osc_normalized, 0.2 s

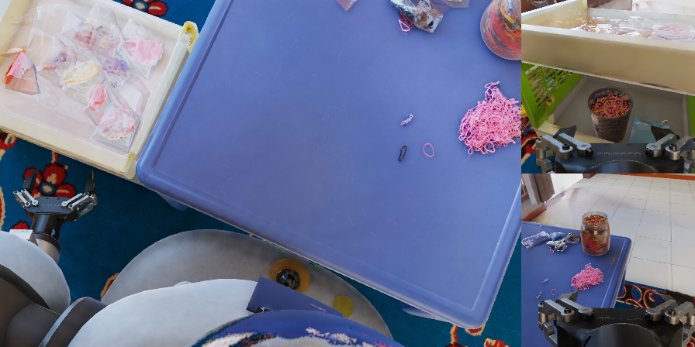R 303 -330 584, 79 21 -58, 26 -96 0, 104. L 149 462 180, 78 31 -54, 37 -93 0, 103. Camera 113 39 1391, 15 7 -99, 41 -91 0

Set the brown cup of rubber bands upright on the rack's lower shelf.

done
